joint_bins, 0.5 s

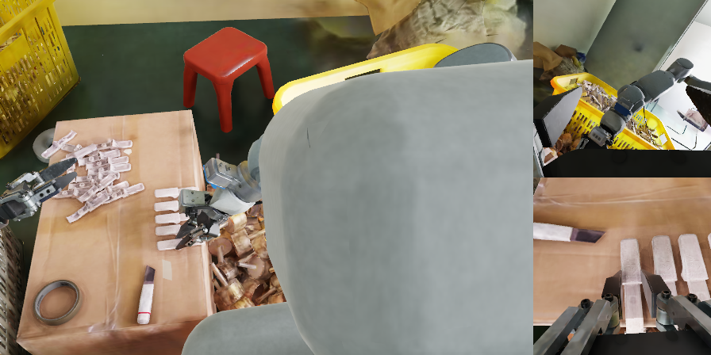R joints -145 -79 83 87 83 -9 -19, 428 203 19, -4 68 -73, 100 5 0, 21. L joints 122 -13 -74 -94 -101 13 73, 405 317 314, 41 -90 17, -79 -26 55, 101. Camera -83 93 845, 62 -9 -78, -15 -99 0

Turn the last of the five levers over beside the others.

128 128 129 128 128 127 128 90 128 128 128 128 128 128 128 254
